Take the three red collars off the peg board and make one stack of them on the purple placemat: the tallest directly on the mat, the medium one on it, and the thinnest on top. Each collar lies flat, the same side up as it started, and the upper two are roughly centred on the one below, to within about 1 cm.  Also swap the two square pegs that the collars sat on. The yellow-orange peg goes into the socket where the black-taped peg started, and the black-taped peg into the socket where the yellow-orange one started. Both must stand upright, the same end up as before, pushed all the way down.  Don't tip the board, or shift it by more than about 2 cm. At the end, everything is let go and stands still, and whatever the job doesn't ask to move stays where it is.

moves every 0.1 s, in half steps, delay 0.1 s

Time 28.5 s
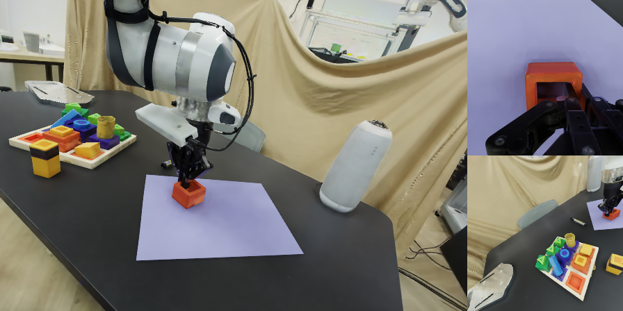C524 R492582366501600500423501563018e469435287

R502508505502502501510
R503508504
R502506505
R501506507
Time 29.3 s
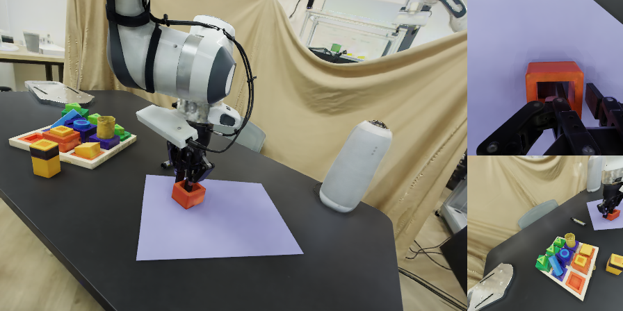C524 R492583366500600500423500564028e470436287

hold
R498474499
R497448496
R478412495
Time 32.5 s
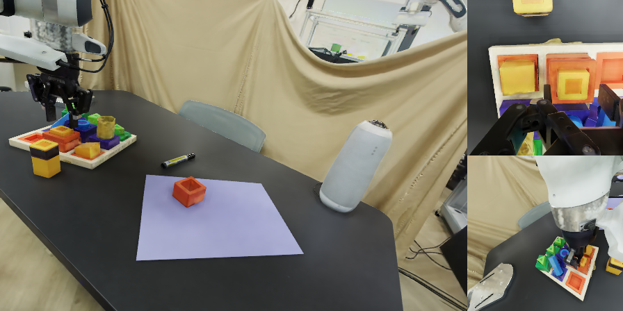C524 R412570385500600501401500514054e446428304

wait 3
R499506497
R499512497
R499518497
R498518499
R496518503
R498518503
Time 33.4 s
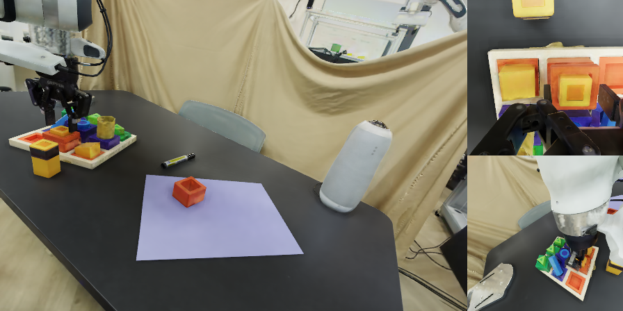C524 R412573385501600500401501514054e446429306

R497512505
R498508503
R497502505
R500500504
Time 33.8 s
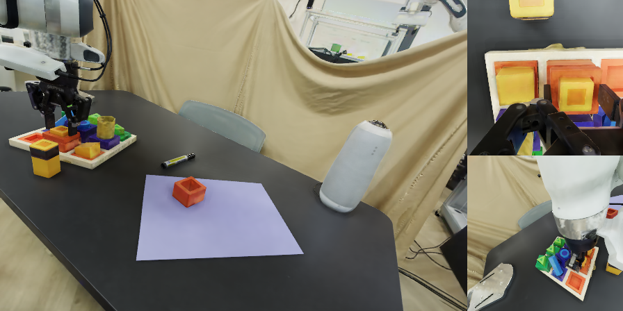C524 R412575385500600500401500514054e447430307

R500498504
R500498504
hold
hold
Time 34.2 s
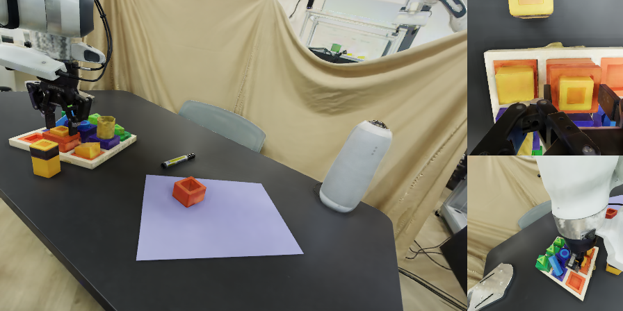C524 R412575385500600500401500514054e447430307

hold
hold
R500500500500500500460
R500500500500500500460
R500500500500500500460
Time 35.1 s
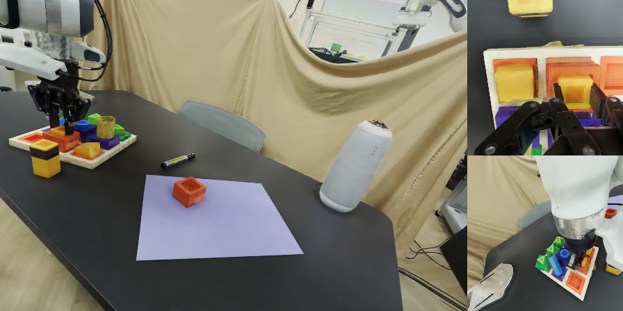C524 R412575385500600500401500514034e447430307

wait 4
R500492496
R500484491
R501470489
R501456487
R503450474
R504448459
R505448450
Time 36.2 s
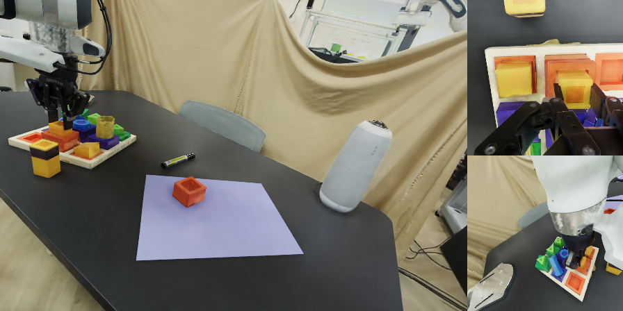C524 R410570385499600500401499516034e446428304

R509446446
R514434455
R517424461500496496490
R494430478510494499490
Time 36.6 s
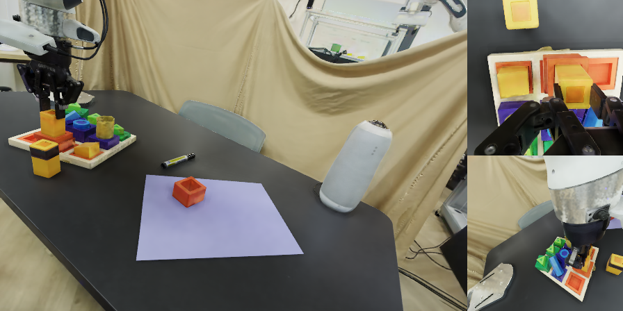C524 R409563382497600501401497516034e443423298

R471446491520492504490
R467470493520492504490
R458506497520492504490
R454534504521494507490
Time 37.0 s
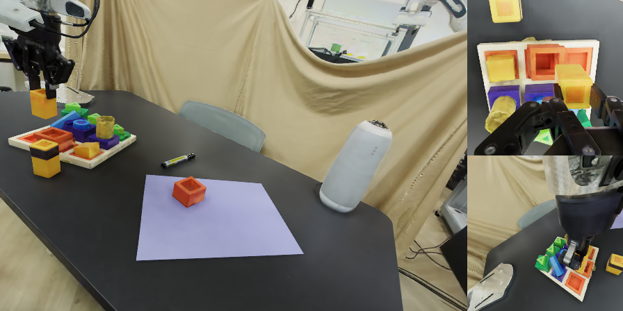C524 R403553384494599509401492514034e438418291

R449546509521494507490
R465554506514498503490
R479556500508498502490
R492552498
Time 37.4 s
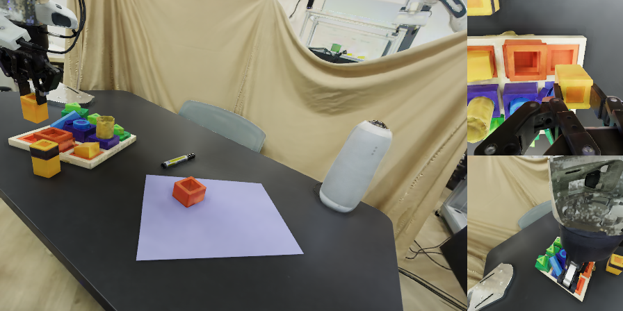C524 R396561385491598517401489511034e435420297

R497546501
R498536503
R497528505
R496522507
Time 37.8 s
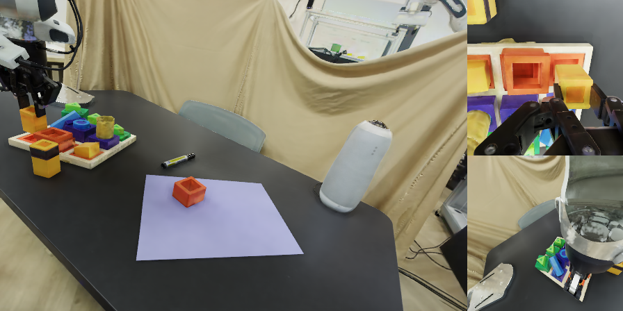C524 R397567384491598517401489510034e435422302

R496520507
R497514505
R497514505
R497514505
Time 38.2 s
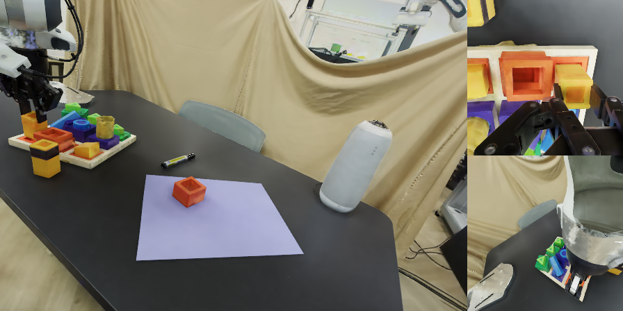C524 R397570385491598517401489511034e436424305

R495510504
R495504504
R495502502
R495502502
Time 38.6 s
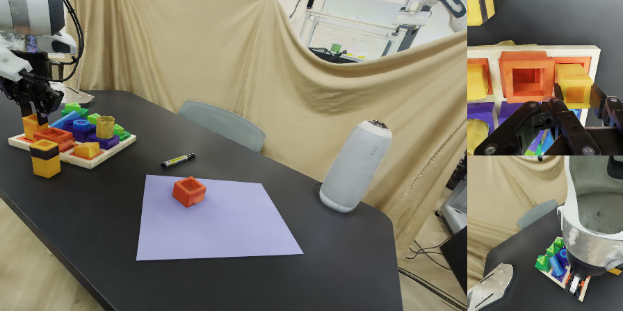C524 R397571385491598517401489511034e436425306

R495502502
R495502502
R496502500
R497502498
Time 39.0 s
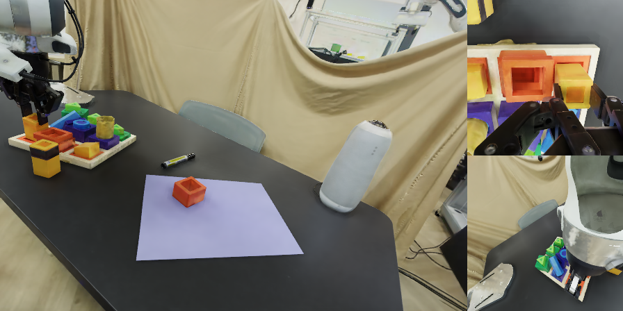C524 R397571385491598518401489510034e436425306

R497502498
R497502496
R497502496
R495498497
R493494501
R493498501
R493504501
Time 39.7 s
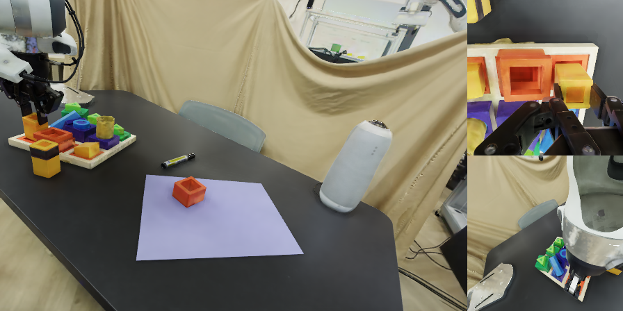C524 R396571386490598519401488510034e436425306

R495504502
R498500503
R502496505
R503496504
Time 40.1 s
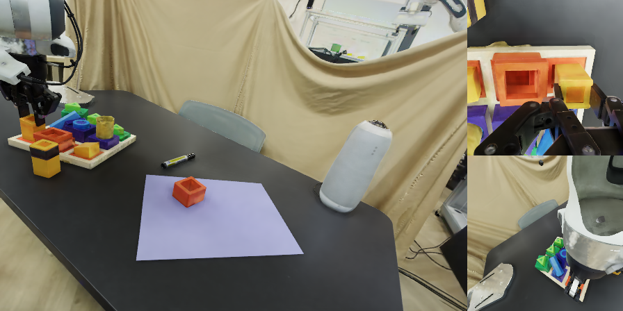C524 R395572385489598518401487510034e437426307

R503496504
R503496504
R503496504
R503496504
R503496504
R503496502
R505496503
R504496500
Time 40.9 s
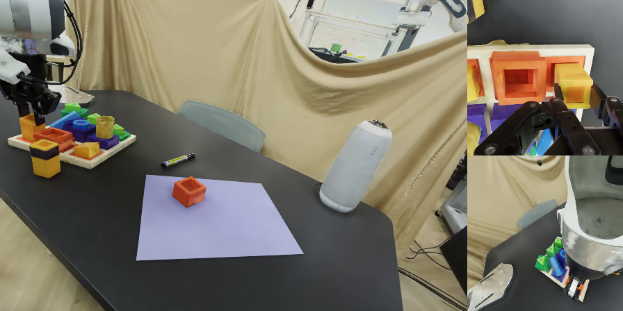C524 R395572386489598518401487510034e436426307

R504498500
R505498498
R505498498
R504498497
R504498497
R504498497
R504498497
R504498497
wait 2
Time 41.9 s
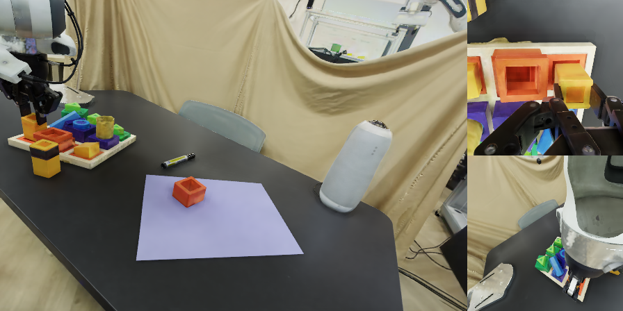C524 R396572386490598519401488510034e436426307

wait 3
R498500495
R499500490
R498500492
R498500495
R500502500
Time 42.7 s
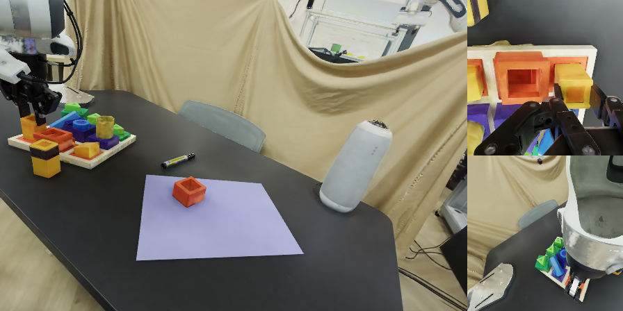C524 R396572385490598518401488510034e436425307

R500504504
R501508507499502502490
R500514512
R502514513
R500520512
R498524512
R498524512
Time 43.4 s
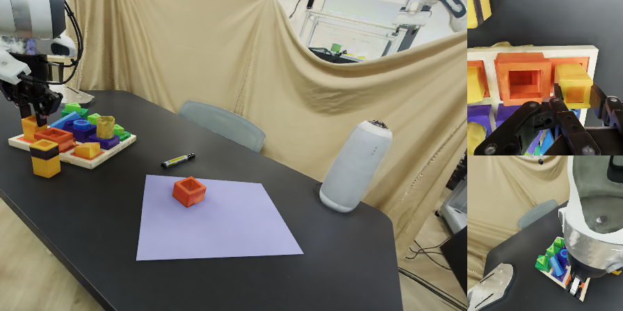C524 R396572385491598518401489511034e436425307

R495526513
R495530513
R495528513
R492530514
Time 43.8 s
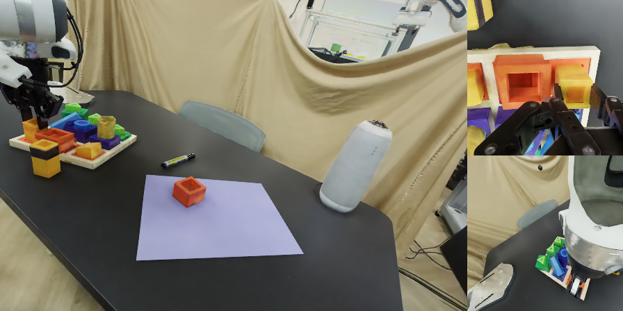C524 R397574385492598518401490511034e436426308

R493534512
R500500500500500500490
R500500500
hold
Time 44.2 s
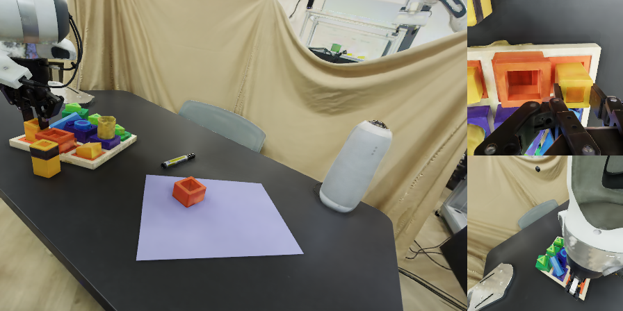C524 R397574386492598519401490511034e435426309

hold
R500500500500500500519
R500500500500500500519
R500500500500500500519
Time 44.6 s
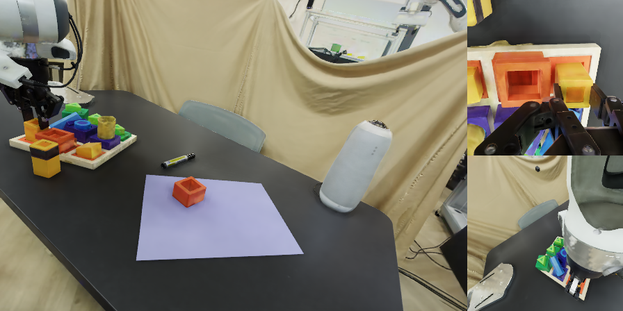C524 R397574386492598519401490511041e435426309

R500500500500500500511
hold
hold
hold
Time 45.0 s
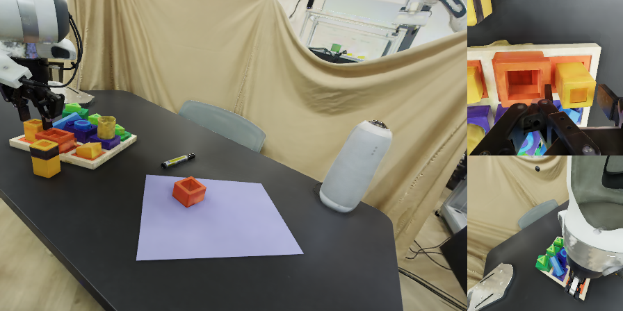C524 R397574386492598519401490511052e435426308

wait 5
R500480496
R501460494
R527454476490498494516
R557458459481498489516
R559470460481498489513
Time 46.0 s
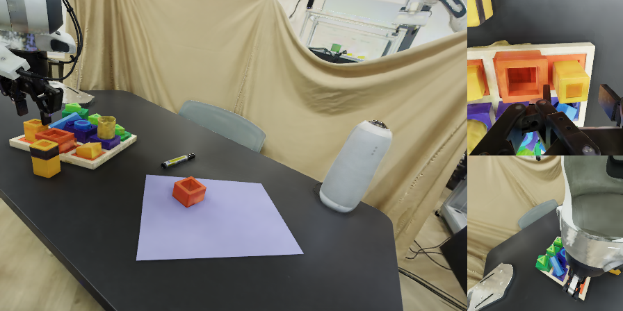C524 R398570384493599516401491513060e435424305

R564496458478498490518
R563516457477498492514
R551520466481498494511
R529532484488498498500
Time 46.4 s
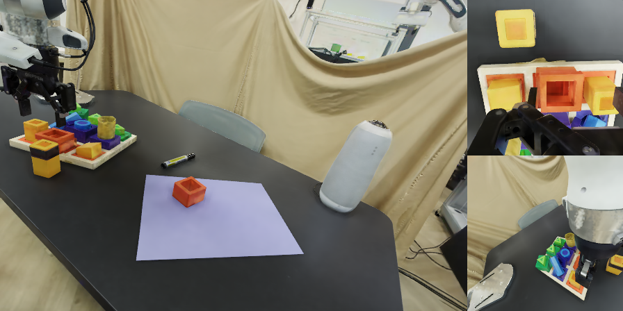C524 R409570376501600502401500514083e436421300

R510542499495498502500
R499550506
R493552512
R488540521
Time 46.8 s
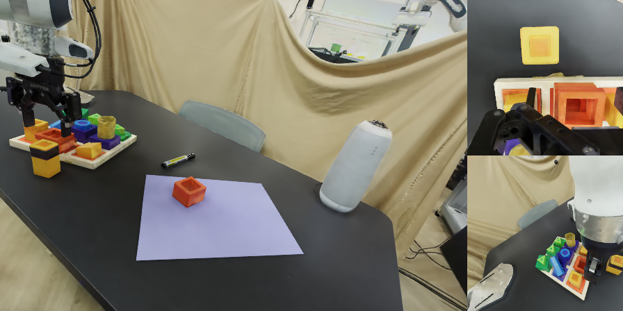C524 R412574373502600499401502512083e437422301

R485534526503502506500
R487530527504502505500
R487530527504502505500
R487530527504502505500
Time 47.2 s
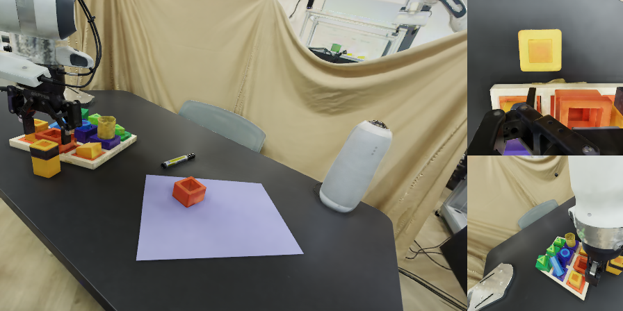C524 R412578373502600498401502512083e439425305

R486526524504502505500
R488528525504502505500
R488528525504502505500
R488524525504502505500
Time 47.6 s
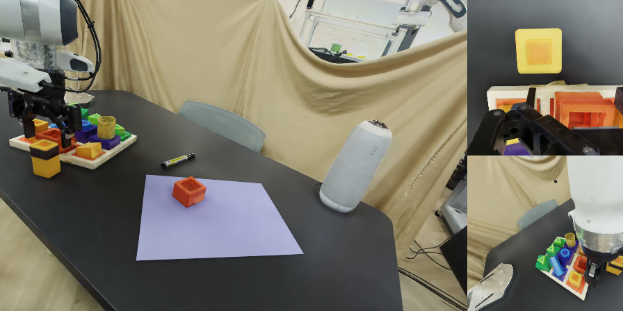C524 R412580373502600498401502512083e440427307

R486520524504502505500
R487516523504502505500
R489514524505502503500
R490512522505502503500
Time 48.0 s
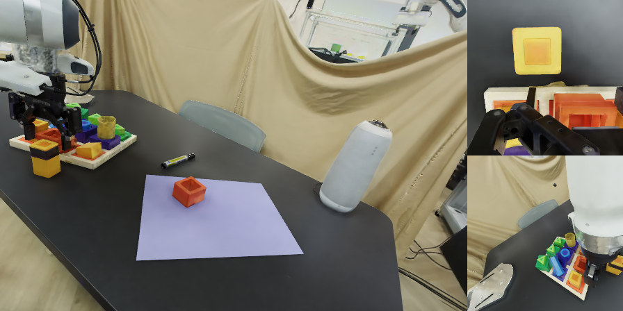C524 R412581374502600497401502512083e441428308

R490512522505502503500
R490512517504502505500
R493510512
R496506507
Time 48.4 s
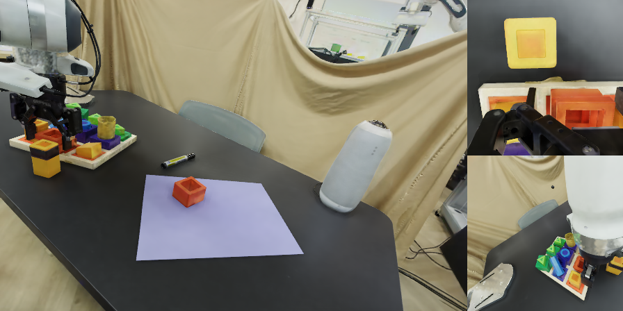C524 R411582376500600500401500513083e442429309

R498502503
hold
R503496499
R501494498
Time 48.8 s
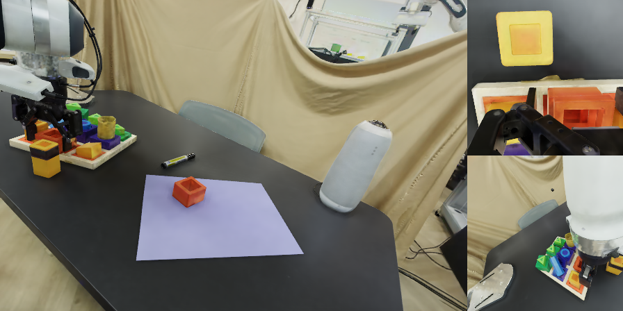C524 R410583377499600500401499513083e443430310

R501496498
R501496498
R501496498
R501496498
R501496498
R501496498
R501496498
R502496497
R502496497
R502498497
R500498496
R501500494
R500500496
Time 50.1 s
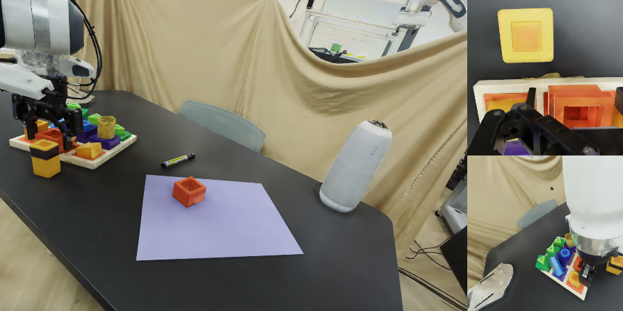C524 R410582377500600500401500513083e442430310

hold
hold
hold
hold
R501500498500500500460
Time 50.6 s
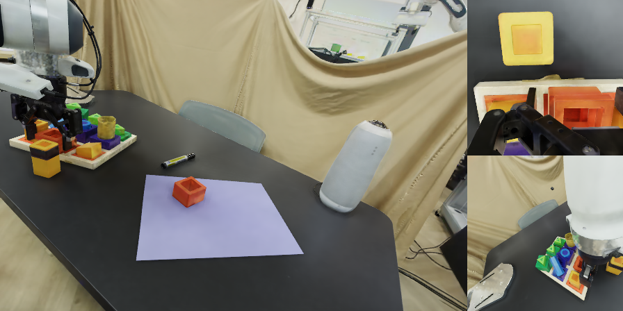C524 R410582377500600500401500512083e442430310

R501500498500500500460
R500500500500500500460
R500500500500500500460
R500500500500500500460
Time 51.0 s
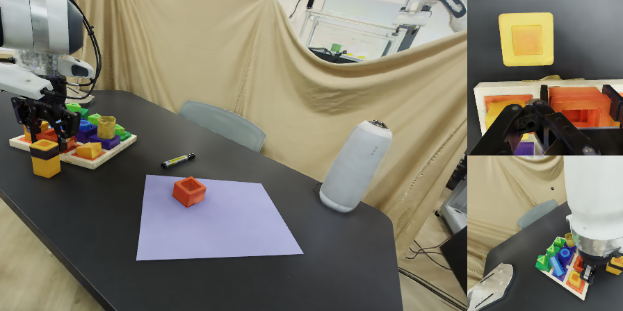C524 R410582376500600500401500512058e442430310

R500500500500500500460
R500500500500500500460
R500500500500500500460
hold
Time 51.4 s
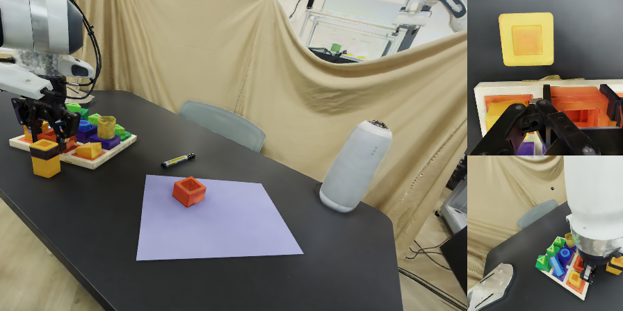C524 R410582376500600500401500512055e442429309

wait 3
R501492498
R501484498
R500472496
R502460492
R505440491
R508422490
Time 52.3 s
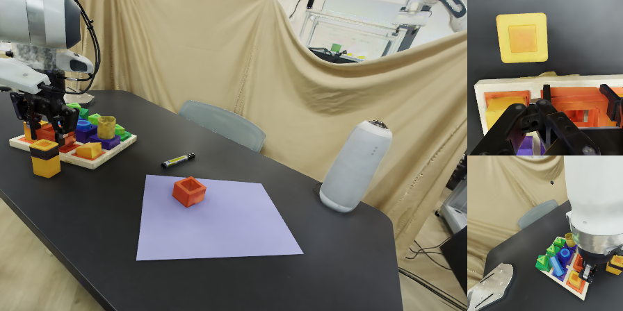C524 R409578377499600501401498514055e441426305

R530398487
R554382482497496496490
R599404470498506495490
R637434459498516492490
